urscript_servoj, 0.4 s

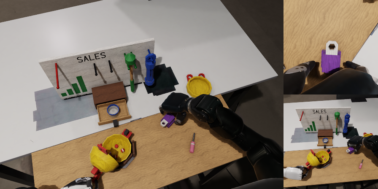R joints -44 -29 32 -1 -45 6 60, 474 -123 46, -15 22 -96, 81 59 1, 54, tips -31 74 171, -33 145 178, -32 98 117, -52 101 114, -69 103 109. L joints -31 66 -56 -9 119 -5 57, 319 189 54, 61 -59 -54, -69 -72 1, 7, tips -7 95 171, -7 128 182, 6 98 122, 25 101 123, 44 103 122. Camera 141 72 862, 48 -13 -87, -25 -97 0
servoj([-0.7679, -0.5039, 0.5543, -0.0181, -0.7869, 0.1015, 1.0425]) # right
rq_move(114) # right
set_thumb([-0.031, 0.074, 0.171]) # right
set_index([-0.033, 0.145, 0.178]) # right
set_middle([-0.032, 0.098, 0.117]) # right
set_ring([-0.052, 0.101, 0.114]) # right
set_little([-0.069, 0.103, 0.109]) # right
servoj([-0.5358, 1.1606, -0.9743, -0.1626, 2.0694, -0.0795, 0.9961]) # left
rq_move(236) # left
set_thumb([-0.007, 0.095, 0.171]) # left
set_index([-0.007, 0.128, 0.182]) # left
set_middle([0.006, 0.098, 0.122]) # left
set_ring([0.025, 0.101, 0.123]) # left
set_little([0.044, 0.103, 0.122]) # left

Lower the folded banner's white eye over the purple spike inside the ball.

servoj([-0.7392, -0.4854, 0.5670, 0.0161, -0.8269, 0.1243, 0.9970]) # right
rq_move(94) # right
rq_move(255) # left
